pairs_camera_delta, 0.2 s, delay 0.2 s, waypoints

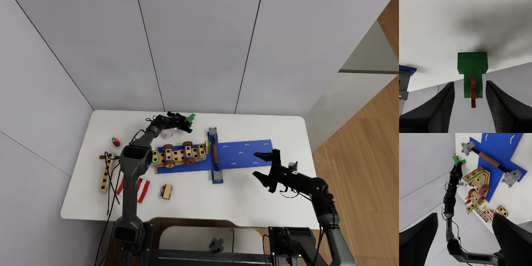R 215 116 854, -65 -26 72, 3 93 36, 74. L -67 -62 1221, 51 -10 86, -71 -60 35, 41. Camera 1089, 0 -48 -88

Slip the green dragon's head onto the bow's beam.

R: position x=+0 y=+0 z=+0 rotation rx=+0.0 ry=-0.3 rz=-0.4 grip=+1 | L: position x=+2 y=-1 z=+7 rotation rx=+0.4 ry=-0.5 rz=+0.5 grip=-34
